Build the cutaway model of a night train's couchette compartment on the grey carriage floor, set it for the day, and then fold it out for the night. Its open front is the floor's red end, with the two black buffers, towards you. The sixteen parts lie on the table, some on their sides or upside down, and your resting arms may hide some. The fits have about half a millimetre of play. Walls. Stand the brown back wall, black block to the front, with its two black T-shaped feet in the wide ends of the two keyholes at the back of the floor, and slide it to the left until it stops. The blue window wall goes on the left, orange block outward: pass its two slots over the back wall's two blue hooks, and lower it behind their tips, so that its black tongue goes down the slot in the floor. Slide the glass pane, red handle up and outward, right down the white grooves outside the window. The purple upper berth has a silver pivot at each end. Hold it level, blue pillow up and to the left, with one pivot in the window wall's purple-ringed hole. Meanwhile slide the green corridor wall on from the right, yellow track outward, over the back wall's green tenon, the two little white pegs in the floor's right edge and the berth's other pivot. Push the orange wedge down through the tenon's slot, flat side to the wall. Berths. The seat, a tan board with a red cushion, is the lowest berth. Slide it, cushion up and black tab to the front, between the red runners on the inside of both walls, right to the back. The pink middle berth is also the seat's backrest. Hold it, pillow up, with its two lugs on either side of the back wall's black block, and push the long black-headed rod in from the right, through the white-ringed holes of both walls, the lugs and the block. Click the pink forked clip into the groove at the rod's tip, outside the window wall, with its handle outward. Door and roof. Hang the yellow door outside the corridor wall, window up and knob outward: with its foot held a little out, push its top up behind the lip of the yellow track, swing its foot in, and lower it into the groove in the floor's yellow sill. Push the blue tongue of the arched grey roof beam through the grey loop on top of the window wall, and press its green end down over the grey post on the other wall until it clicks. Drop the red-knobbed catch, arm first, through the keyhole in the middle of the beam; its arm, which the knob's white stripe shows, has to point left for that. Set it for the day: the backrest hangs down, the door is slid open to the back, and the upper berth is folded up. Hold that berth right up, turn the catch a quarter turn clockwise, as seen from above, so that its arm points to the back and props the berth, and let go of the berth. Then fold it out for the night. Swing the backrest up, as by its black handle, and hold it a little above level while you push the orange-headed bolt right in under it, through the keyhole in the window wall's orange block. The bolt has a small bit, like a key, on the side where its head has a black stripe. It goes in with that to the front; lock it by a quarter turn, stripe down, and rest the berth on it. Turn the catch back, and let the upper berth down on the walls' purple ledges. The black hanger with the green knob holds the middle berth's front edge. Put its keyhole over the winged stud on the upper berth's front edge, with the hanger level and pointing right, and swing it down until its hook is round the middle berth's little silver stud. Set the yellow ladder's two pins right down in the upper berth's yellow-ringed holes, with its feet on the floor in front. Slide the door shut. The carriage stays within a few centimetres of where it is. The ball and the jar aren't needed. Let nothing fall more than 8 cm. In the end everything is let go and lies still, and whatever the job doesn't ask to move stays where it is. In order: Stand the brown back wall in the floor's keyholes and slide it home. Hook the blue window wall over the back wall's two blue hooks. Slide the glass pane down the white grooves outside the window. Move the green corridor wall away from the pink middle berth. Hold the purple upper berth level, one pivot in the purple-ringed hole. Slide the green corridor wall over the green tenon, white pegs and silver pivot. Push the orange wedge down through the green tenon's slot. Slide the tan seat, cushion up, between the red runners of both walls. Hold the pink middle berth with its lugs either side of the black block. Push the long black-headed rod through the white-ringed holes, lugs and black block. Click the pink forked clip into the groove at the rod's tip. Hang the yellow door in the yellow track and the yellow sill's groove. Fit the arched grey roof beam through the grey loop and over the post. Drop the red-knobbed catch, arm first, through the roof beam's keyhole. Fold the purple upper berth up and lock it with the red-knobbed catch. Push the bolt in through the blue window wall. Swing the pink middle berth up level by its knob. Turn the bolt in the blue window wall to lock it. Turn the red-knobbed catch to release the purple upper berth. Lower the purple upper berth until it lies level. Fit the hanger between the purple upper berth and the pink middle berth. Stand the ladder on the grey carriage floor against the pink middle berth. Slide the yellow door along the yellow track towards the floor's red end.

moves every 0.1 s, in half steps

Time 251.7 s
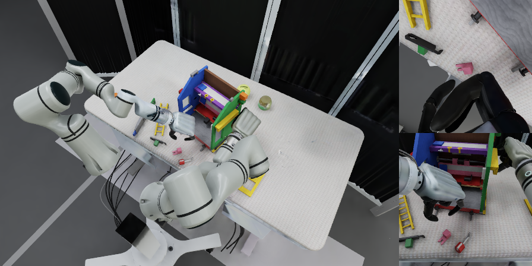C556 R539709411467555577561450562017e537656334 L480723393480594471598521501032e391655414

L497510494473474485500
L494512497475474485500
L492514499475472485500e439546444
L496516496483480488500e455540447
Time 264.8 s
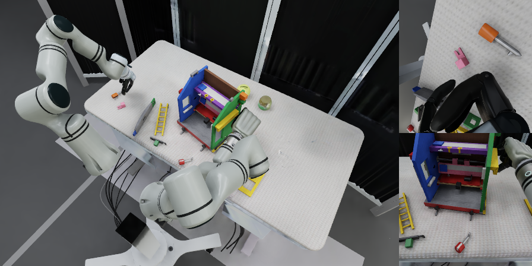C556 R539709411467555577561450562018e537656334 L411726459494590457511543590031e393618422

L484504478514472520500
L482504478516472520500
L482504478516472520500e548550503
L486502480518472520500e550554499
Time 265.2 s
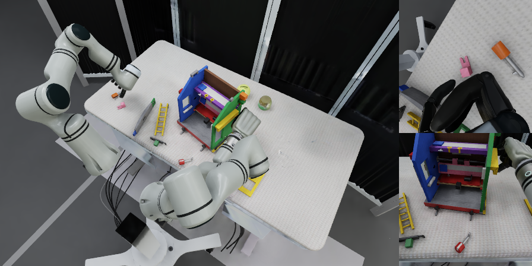C556 R539709411467555577561450562018e537656334 L407726455490594467486531594031e403626423

L494500483520472518500
L499500486520474518500
L497500488522474518500
L499504486522476518500
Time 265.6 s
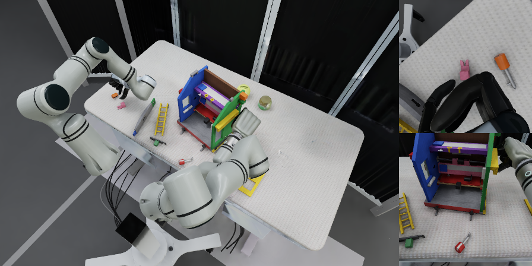C556 R539709411467555577561450562018e537656334 L406726453484597480464513593031e415636420

L499506486520478518500
L499512490515486512500
L499516492507492507500
L498516496504494504500
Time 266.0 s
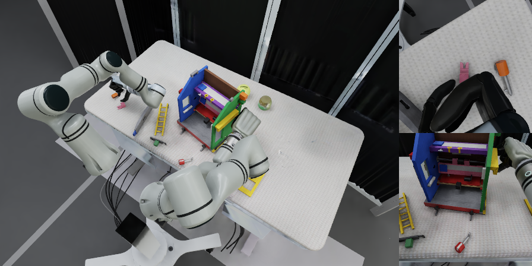C556 R539709411467555577561450562018e537656334 L406728452478597487455502589031e423644416

L500514498504496504500
L500516496
L502518496
L500510498
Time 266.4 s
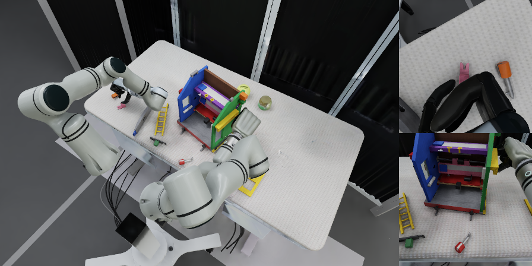C556 R539709411467555577561450562018e537656334 L406731452477597488454500589031e425648414

hold
hold
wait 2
L500514500
L500526500
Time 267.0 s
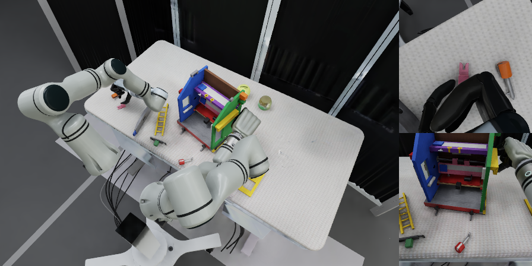C556 R539709411467555577561450562018e537656334 L406733452477597488454500589031e426650413

L502530498
L502518498
L500514498
L500514500500498500500
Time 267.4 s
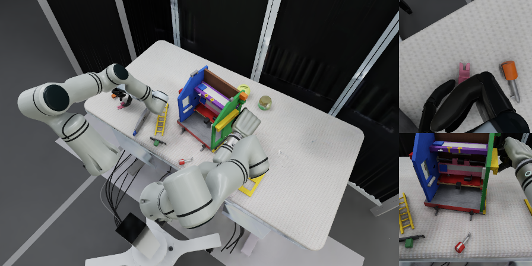C556 R539709411467555577561450562018e537656334 L406736452477597488454500589031e427653411

L500516498
L502516498
L502516498
L502514498
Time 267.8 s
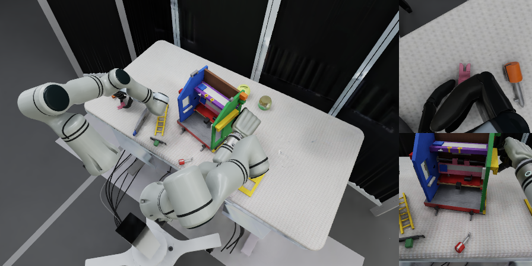C556 R539709411467555577561450562018e537656334 L406739452477597488453500588031e428655408

L502508498
hold
L500500502500500500465
L500500500500500500465
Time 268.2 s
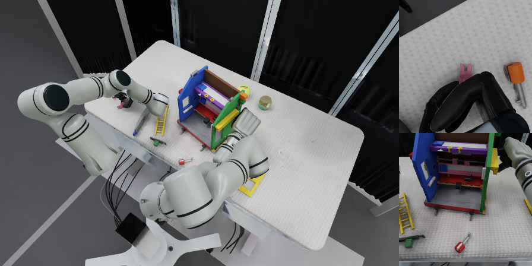C556 R539709411467555577561450562018e537656334 L406740452477597488453500588016e428656408

L500500500500500500489
L500500500500500500489
L500500500500500500489
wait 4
L500490500
L500480500
L502460502500500496490
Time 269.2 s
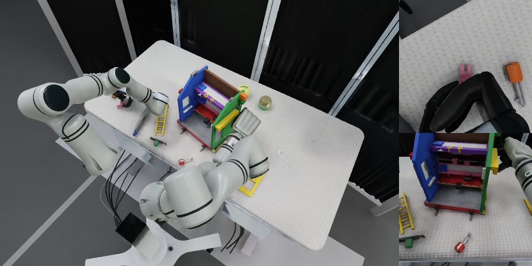C556 R539709411467555577561450562018e537656334 L407737451477597488454500589016e426653410

L506450503499502494490
L509452507495508485490
L516462506492512477490
L519468508489516473490
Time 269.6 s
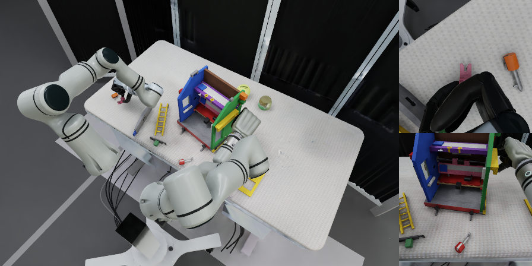C556 R539709411467555577561450562018e537656334 L409730451488598484461510591016e418640418

L525474509487518469490
L525476507487518467490
L525474509489518467490e412444515
L525474509489518467490e409450507
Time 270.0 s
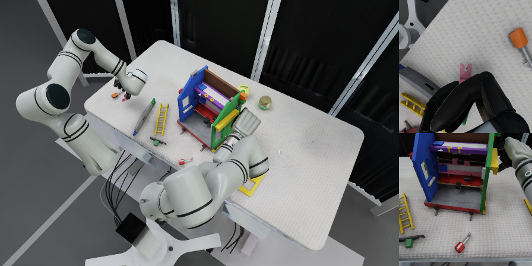C556 R539709411467555577561450562018e537656334 L415725452507596475478526594016e403628423

L525476509489518467490
L525476507487518467490
L525474507487518467490
L527474509489518467490
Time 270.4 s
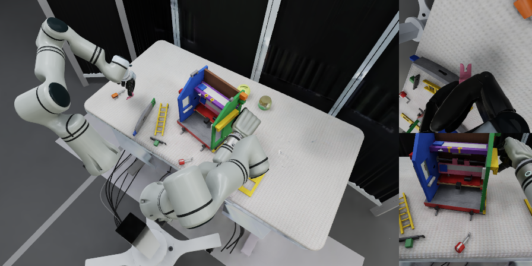C556 R539709411467555577561450562018e537656334 L420721452525590463499538592016e387618421

L527474509489518467490
L527476507489518467490
L527476507489516467490
L539472512491516465490
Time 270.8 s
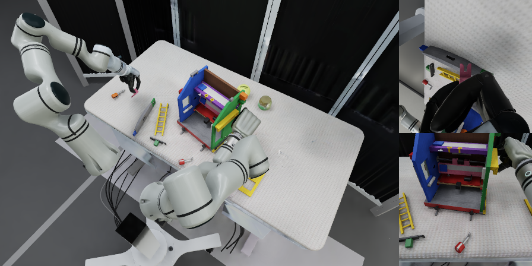C556 R539709411467555577561450562018e537656334 L427717453539579452521544587016e375612416

L549468515494514463490e466492480
L559466516495514465490e479500488
L564466519497510468490
L553472515500506476490
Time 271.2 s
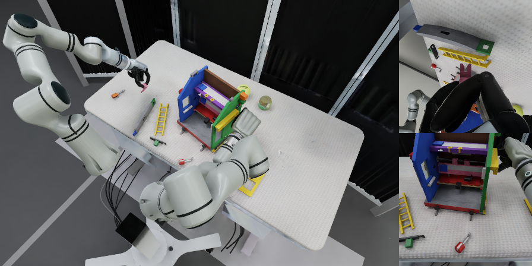C556 R539709411467555577561450562018e537656334 L438711456550567445539539583016e372611414

L551474513500508478490
L559472514501512474490
L555472516501508474490
L553472517498506476490
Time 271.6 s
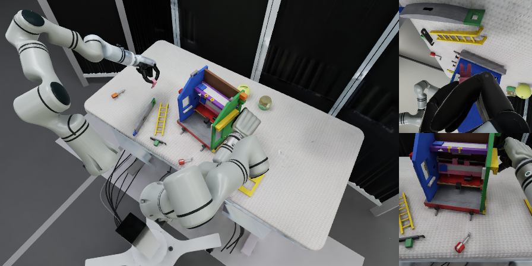C556 R539709411467555577561450562018e537656334 L449707458558557442550532581016e377609416

L557472518499510474490
L549472515506516480490e543496512
L550480507504512478490
L561478508503512472490
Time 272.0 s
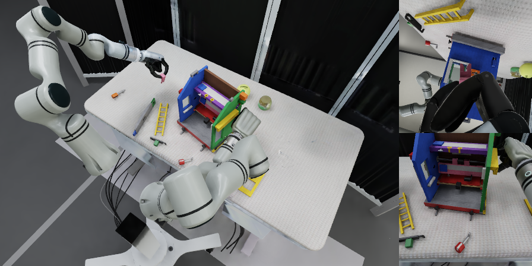C556 R539709411467555577561450562018e537656334 L460701461562548438561521577016e386609419

L546482507500508478490
L540490502506508477490
L546492503511508471490
L553490497510504465490
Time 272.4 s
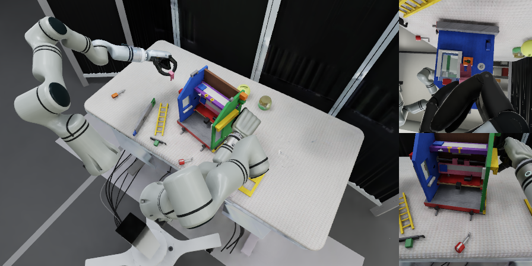C556 R539709411467555577561450562018e537656334 L469699462566540436568505573016e386619421

L551492497512504463490
L549494497512504463490
L547496495512504465490
L545498488509502473490
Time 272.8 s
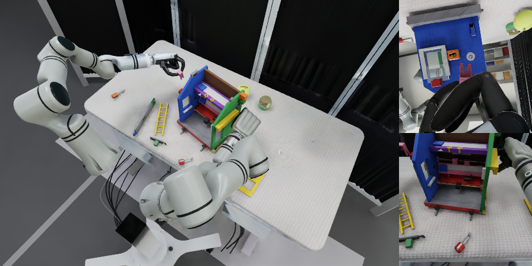C556 R539709411467555577561450562018e537656334 L479698461572529437569482570016e386635420

L540502484508502481490
L527500489503502486490
L519502490501500494490
L517504490
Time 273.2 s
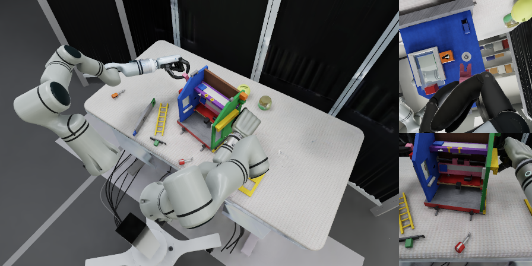C556 R539709411467555577561450562018e537656334 L484699458573526437568475569016e388642419

L517502488
L513502491
L513500491
L513502493
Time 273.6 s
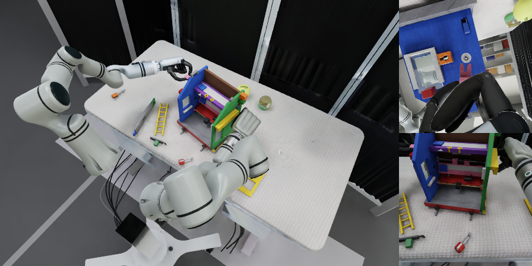C556 R539709411467555577561450562018e537656334 L486700456574526437568475569016e388643419

L513502491e496514496
L511500493e496512496
L504500496
hold
